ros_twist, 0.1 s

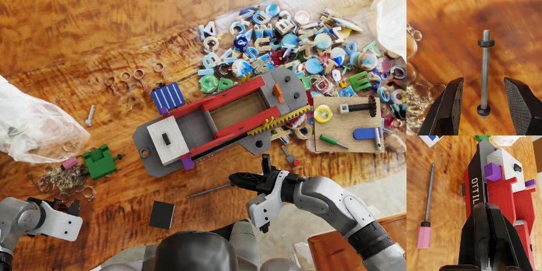R 197 -62 124, 21 85 -48, 66 24 71, 0. L 102 314 16, -3 -13 -99, -97 24 0, 36. Camera 117 -2 846, 23 1 -97, 4 -100 0

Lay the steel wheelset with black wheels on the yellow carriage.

right_twist: {linear: {x: 0.000, y: 0.000, z: 0.000}, angular: {x: 0.00, y: 0.00, z: 0.00}}
right_gripper: {position: 0.000}
left_twist: {linear: {x: 0.000, y: -0.005, z: -0.003}, angular: {x: 0.00, y: 0.00, z: 0.00}}
left_gripper: {position: 0.000}
